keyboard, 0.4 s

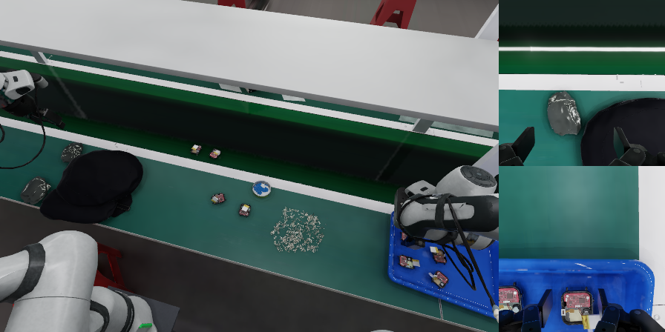R 506 847 328, 0 100 0, 33 0 95, 55. L -680 677 662, 8 96 28, 97 0 -26, 89. Camera 869, 0 81 58, 100 0 0

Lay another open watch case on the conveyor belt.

R> r1 s1
